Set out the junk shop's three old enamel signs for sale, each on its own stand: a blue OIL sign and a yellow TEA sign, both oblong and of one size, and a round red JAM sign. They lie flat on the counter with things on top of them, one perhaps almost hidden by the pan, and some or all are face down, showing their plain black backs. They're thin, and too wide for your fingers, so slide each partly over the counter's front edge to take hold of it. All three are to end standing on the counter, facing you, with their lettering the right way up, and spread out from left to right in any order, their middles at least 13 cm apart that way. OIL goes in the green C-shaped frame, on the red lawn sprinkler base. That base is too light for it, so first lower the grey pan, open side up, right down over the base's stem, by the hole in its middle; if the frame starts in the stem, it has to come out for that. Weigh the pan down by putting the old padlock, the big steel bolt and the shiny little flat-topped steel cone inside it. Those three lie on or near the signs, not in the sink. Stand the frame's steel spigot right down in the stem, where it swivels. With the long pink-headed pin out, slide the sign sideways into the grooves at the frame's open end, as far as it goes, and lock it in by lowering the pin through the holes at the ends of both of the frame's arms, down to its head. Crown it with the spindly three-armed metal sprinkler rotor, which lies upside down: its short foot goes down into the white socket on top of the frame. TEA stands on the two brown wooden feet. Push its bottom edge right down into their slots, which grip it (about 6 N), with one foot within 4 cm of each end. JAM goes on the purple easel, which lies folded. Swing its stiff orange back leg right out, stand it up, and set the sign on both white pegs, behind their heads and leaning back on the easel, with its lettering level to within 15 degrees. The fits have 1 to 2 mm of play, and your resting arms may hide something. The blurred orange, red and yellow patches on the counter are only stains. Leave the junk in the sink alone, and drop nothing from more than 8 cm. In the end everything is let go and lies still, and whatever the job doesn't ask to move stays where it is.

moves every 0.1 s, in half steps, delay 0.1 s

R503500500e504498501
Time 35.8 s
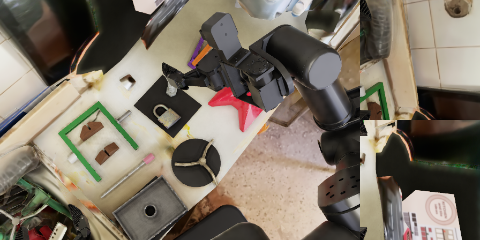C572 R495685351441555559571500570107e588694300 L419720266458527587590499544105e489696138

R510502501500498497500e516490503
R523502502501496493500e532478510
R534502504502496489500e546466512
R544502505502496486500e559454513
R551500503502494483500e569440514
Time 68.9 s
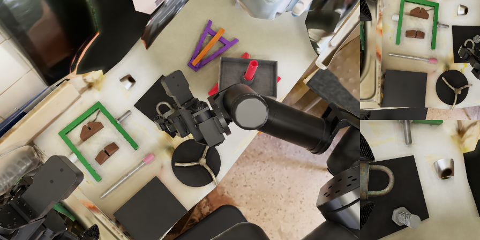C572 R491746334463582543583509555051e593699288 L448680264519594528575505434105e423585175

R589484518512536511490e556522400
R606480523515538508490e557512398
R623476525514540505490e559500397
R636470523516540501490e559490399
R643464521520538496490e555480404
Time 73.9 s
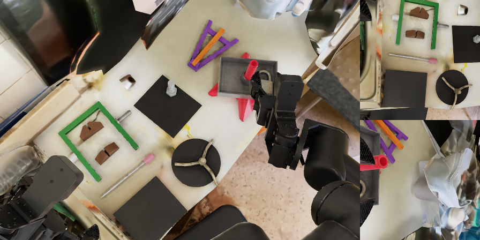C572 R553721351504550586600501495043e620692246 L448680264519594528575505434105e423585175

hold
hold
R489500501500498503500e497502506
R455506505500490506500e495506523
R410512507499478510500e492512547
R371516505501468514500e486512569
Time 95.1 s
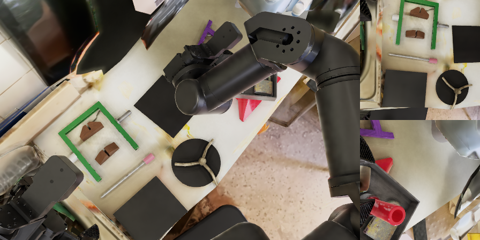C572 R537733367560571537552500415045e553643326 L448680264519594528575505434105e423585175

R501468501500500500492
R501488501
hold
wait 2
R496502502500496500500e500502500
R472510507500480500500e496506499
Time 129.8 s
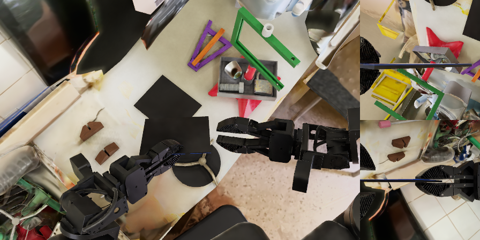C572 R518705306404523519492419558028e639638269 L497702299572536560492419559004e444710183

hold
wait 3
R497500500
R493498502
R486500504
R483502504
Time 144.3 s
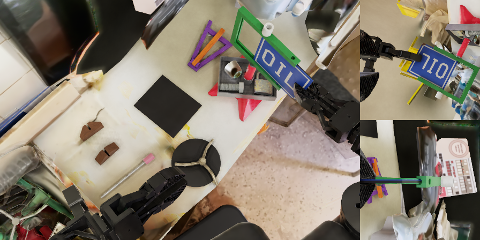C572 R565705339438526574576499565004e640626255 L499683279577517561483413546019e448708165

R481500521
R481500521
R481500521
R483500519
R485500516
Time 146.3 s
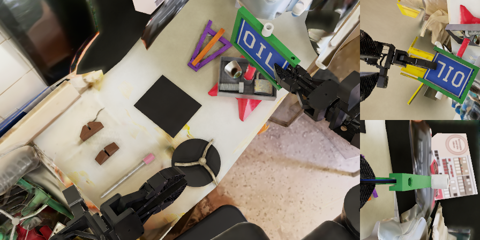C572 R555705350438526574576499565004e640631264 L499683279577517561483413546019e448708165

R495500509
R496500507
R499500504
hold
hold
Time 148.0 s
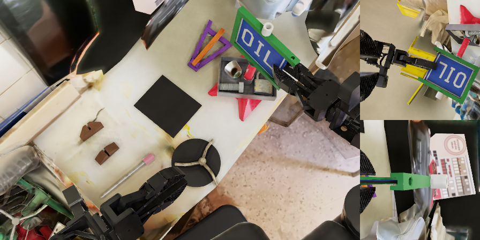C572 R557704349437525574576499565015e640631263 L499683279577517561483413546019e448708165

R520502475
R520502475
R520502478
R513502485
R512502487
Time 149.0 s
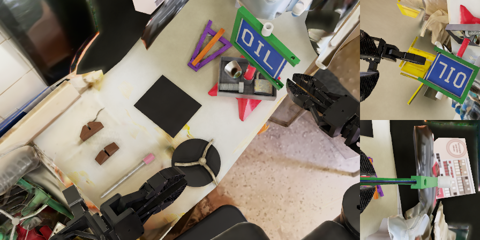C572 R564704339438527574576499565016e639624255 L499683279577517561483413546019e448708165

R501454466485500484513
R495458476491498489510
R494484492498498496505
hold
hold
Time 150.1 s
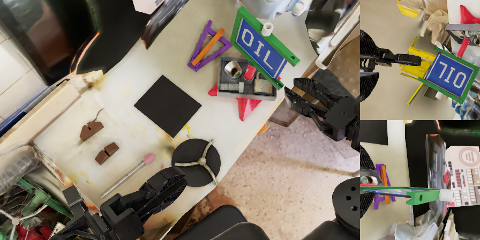C572 R558707334438542566571495570025e636616262 L499683279577517561483413546019e448708165

R443584465489478479500e484514604
R433592452489478482500e480530614
R425598440489478485500e476552616
R418598426488478489500e473574608
R415592415490482496500e471594592
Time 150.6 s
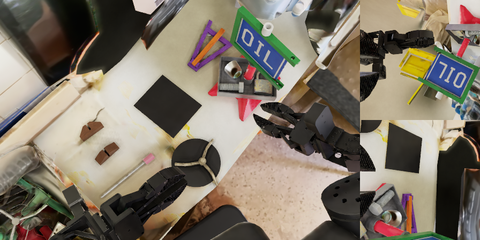C572 R542727323434555552557492581025e632626284 L499683279577517561483413546019e448708165

R415584407492490500500e472614572
R419576402490496505500e475626548
R425560407490504508500e480630519
R438548417490514508500e484628494
R448534426493520507500e490622469
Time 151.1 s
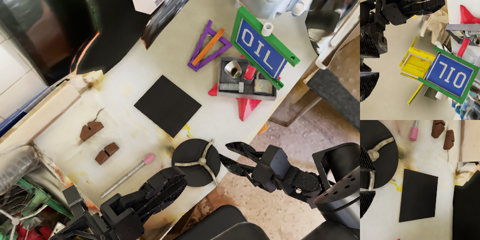C572 R523744301432555549558498582025e626653294 L499683279577517561483413546019e448708165

R469528439495526506500e497612446
R486524453493530505500e501594433
R500522465493532502500e502576429
R510518474494530497500e501560431
R516514482496526496500e503544438
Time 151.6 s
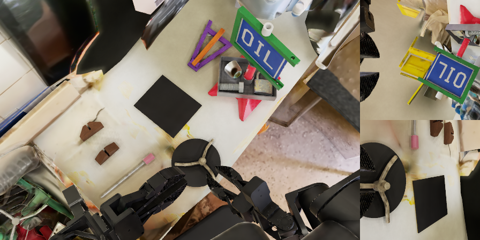C572 R519749291445555563576503564025e625675282 L499683279577517561483413546019e448708165

R517510491497522497500e502530450
R511508494499514499500e501518469
R506506497e501508487
hold
hold
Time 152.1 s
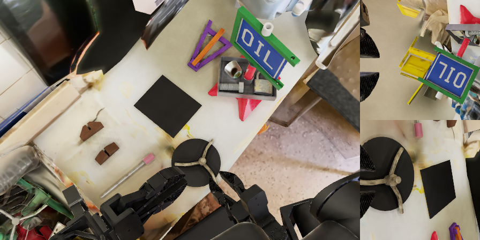C572 R521750290452557567583503556025e625681274 L499683279577517561483413546019e448708165

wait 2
R496506507
R491514516500500497500
R487516523
R490508518
R489508515
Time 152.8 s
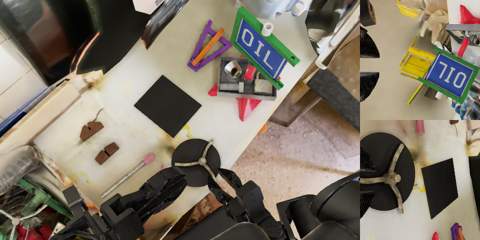C572 R520753293454557567583501556025e624682274 L499683279577517561483413546019e448708165

R485514516
R483516522
R484516523
R488512519
R493504510500502500474
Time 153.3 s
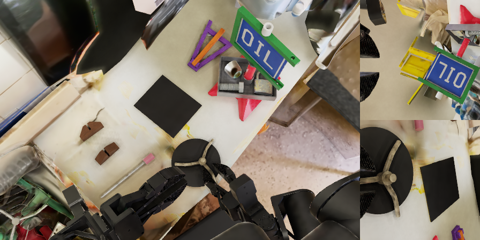C572 R517757297453557567583501556025e622685275 L499683279577517561483413546019e448708165

R497500503500502500474
R497500500499500501481
R497500500499500501489
R499500501500500500489
R499500501500500500488
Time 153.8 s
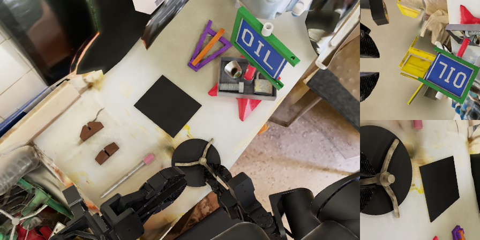C572 R517757297454558567583502555012e623684275 L499683279577517561483413546019e448708165

R500454500
R500408500
R489420509495498517490
R487460515490496532490
R495486520488496535490
R497488521488498535490
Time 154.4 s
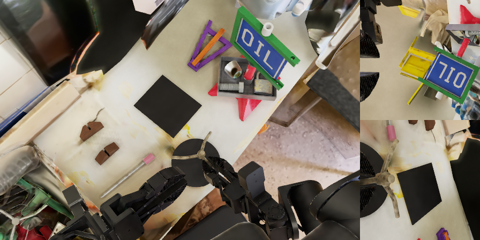C572 R514743300442552563580520556012e626677280 L499683279577517561483413546019e448708165

R495486523489498533490
R495486520489498533490
R495486523488498535490
R494488522488496535490
R494486522489496533490
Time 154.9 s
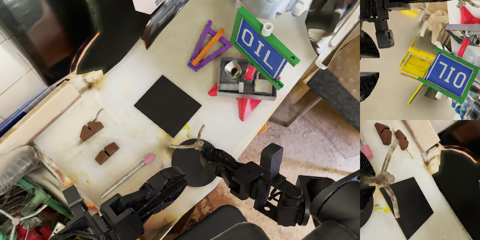C572 R512738305426538556567551554012e627673281 L499683279577517561483413546019e448708165

R495486520489498533490
R495486520488498535490
R493484520486498536490
R491482522489498536490
R490482520489498536490
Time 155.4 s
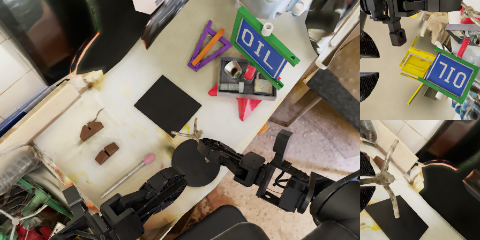C572 R510734311415516550542578547012e626675280 L499683279577517561483413546019e448708165

R491484522488498535490
R491480522489498536490
R488480522489496536490
R488482522489496536490
R488478525489498536490
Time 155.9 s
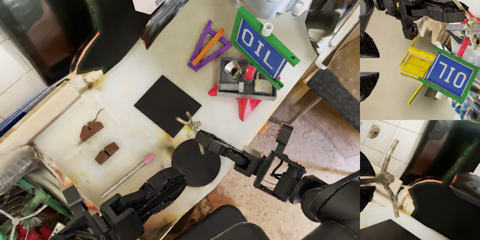C572 R508730315412495547516591539012e624679279 L499683279577517561483413546019e448708165

R488478525489498536490
R494486516494498522490
R498496509
hold
hold
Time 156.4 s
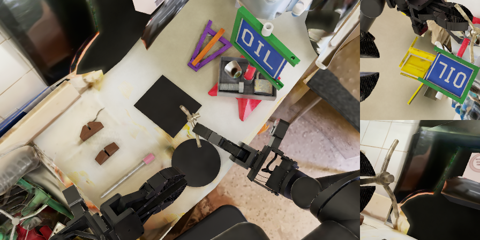C572 R507728318413484547501594534012e622683278 L499683279577517561483413546019e448708165

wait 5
R494492503497502506490e498506496
R480470517491504519490e489520488
R463438534482508538490e479538476
R459398557476512559490e467554465
R471364574473516578490e454564456
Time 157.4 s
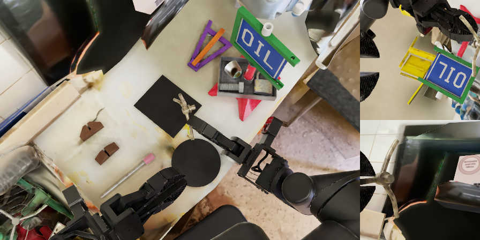C572 R501717325421470554479595522012e617690273 L499683279577517561483413546019e448708165

R502338593475520593490e444568452
R546328601477524603490e435568447
R594336604480528609490e431562445
R638360595486530608490e429554447
R661394576491532600490e434544451
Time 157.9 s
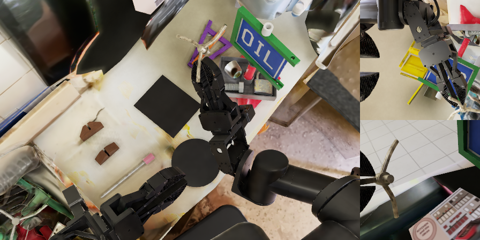C572 R516679349482437575413545518012e604704261 L499683279577517561483413546019e448708165

R660432553494530587490e441532458
R633464532498524565490e453522468
R584484514499516540490e472512480
R534492504499508516490e488504492
R506496500
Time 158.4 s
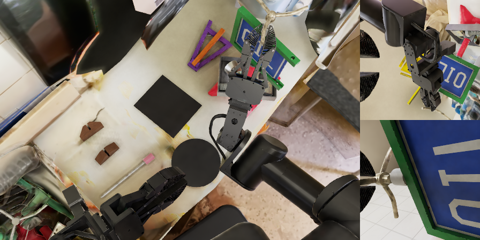C572 R543670356527441576406500534012e593710254 L499683279577517561483413546019e448708165

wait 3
R499502499
R499506499
R499510499
R499512499
R497512497
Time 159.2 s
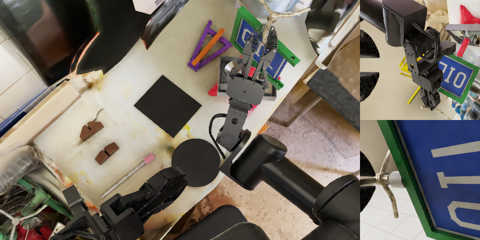C572 R544671356528441576406500534012e593710254 L499683279577517561483413546019e448708165

R497512497
R497512497e510496504
R497508497e510496504
R496504499
hold
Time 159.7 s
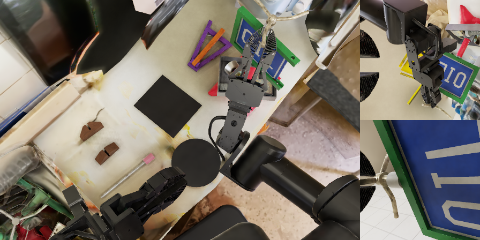C572 R543673356528441576406500534012e594710254 L499683279577517561483413546019e448708165

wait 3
R500502500497500500490
R501506501
R500508500
R500510500
R500512500
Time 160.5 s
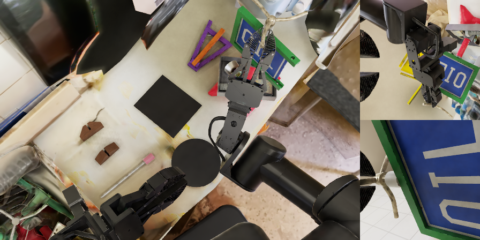C572 R543674356527442577406500534012e594710254 L499683279577517561483413546019e448708165

R500512500
R500510500
R500510500
R500506500
hold
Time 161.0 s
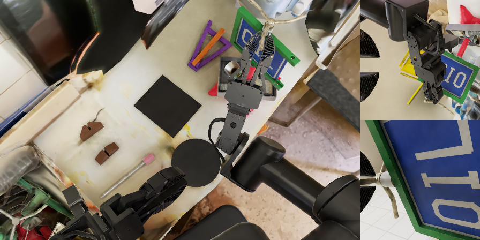C572 R543677356527442577406500534012e594710254 L499683279577517561483413546019e448708164

hold
hold
L491492495504498501500
R500502500 L484484491510494501500
R500504500 L478480488513492501500
R500504500 L480482487511492499500
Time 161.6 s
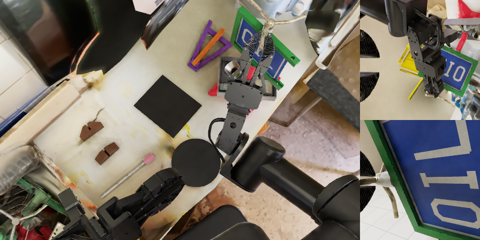C572 R543677356527442577406500534012e594710254 L496680278575513565481410540019e449708162

R500504500 L480482487511492499500
L488492492507496501500
R500504500499500499514 L487492494507496501500
R500504500499500499512 L483486492510494501500
R500502500499500499511 L478484488511492499500
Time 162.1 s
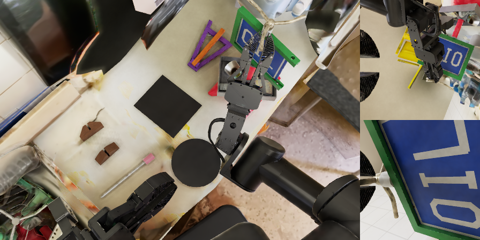C572 R543677356527442577406501534018e594710254 L492676276572507569479407531019e452706157

R500502500500498500505 L480482487511492499500
L481484488511492499500
L487488494508494500500
R498504496 L488490495506494500500
R497508492 L487488494507494501500
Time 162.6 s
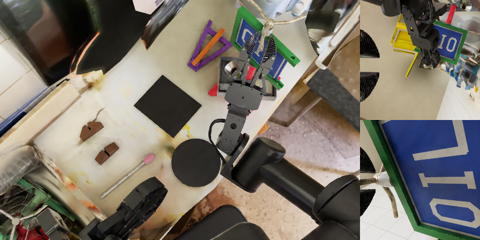C572 R543677356527442577406500533020e594710254 L488672273568500574477405522019e455705153

R497510489 L488488492508494500500
R497508489 L487488494508496500500
R495508490 L490490493507496501500
R497508492 L488492495506496500500
R497506492 L491492495506496500500
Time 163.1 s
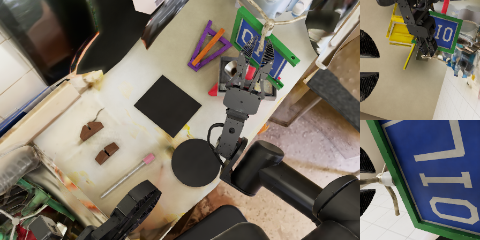C572 R542679353527442577406501533020e594710253 L486669272565495576476404514019e457705151

R498506493 L491492495
R498506493 L493494496503496500500e494492489
R498506493e507498507 L493492496506496500500e494492489
R498504493e508496510 L496498496
R497502494500500500540
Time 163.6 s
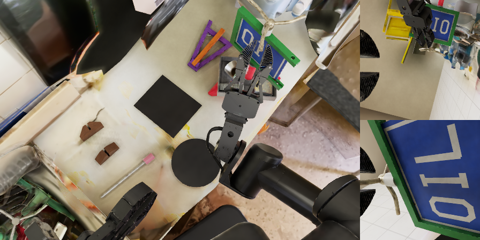C572 R542681352527442577406501533020e594710253 L484667271563492577476403509019e458704149

R497504494500500500540
R498504493500500500535
R497504492500500500517
R497506492500500500507
R497506492 Le486494495
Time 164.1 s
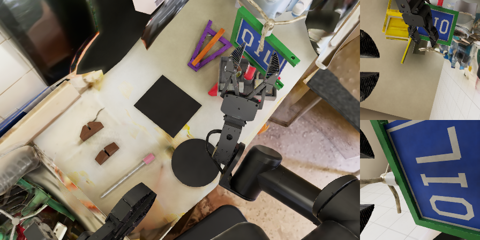C572 R541681350527442577406501533060e595710253 L484667271563492578476403510019e457704149

R500508492 Le486492495
R500506492
R498504496
Re503498508
Re503498508
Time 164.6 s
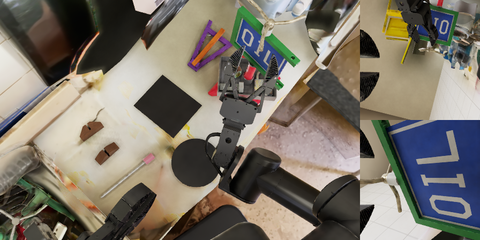C572 R541683349527443577406501534060e595710253 L484667271563492578476403510019e456703148

hold
hold
hold
hold
R479504500498494490500e512496508
R422520497493476464500e539480525
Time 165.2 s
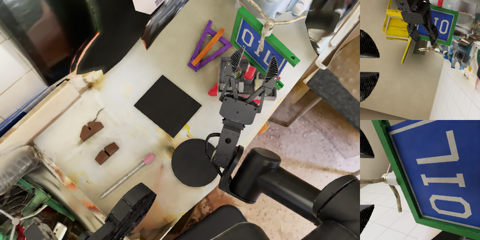C572 R539683349524442578405504532060e598708255 L484667271563492578476403510019e456703148

R363556481484454431500e570460545
R345608454477444406500e591442558
R372650430474446401500e589430559
R421658423476456413500e572432554
R466614439484472443500e544452537
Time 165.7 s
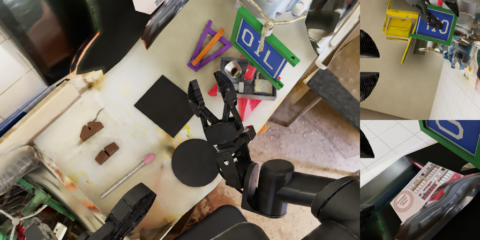C572 R508711339453468582430571488060e612698265 L484667271563492578476403510019e456703148

R491548471495488476500e521478516
R498508490498496496500
hold
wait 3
R496502499e500500503
R483502498500494497500e496502507
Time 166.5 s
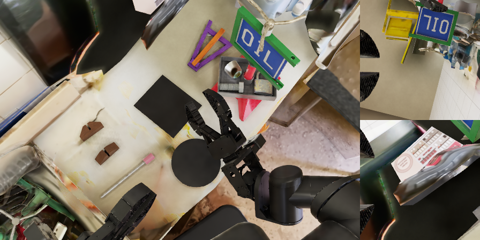C572 R506717335445476580439577481060e616693270 L484667271563492578476403510019e456703148

R463504499498490496500e491504516
R448504498498484493500e486504525
R430504494495480490500e480506531
R419504491495476487500e476506538
R407502486496472486500e471506544
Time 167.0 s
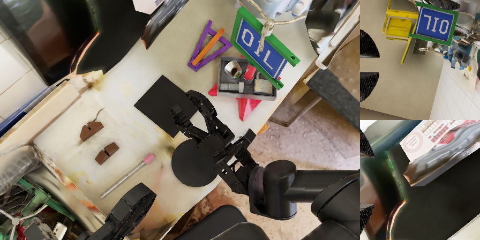C572 R492719333432484572449580469060e613694276 L484667271563492578476403510019e456703148

R404504484499470483500e468502550
R401506478499468480500e464500554
R404512475500466476500e463494558
R409514472501466472500e462488563
R419518473503466467500e461482564
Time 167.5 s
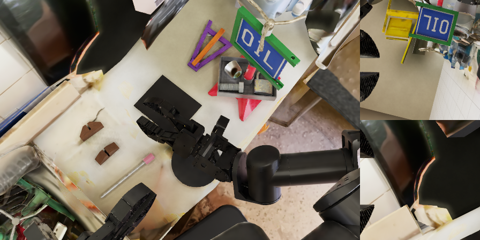C572 R468724327413503549478587456060e605693288 L484667271563492578476403510019e456703148

R428518472504466466500e461478564
R441520479507468463500e461472564
R457526485508472461500e462466563
R473526494511474458500e465460560
R487530502511476456500e467456557
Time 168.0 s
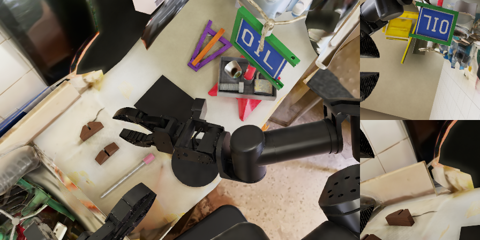C572 R456733320409535524523588458060e596686303 L484667271563492578476403510019e456703148

R502526515511480456500e470452554
R518524525511484456500e474448549
R532520537512488454500e478446545
R540514545512492457500e481446539
R545506549512496460500e483446533
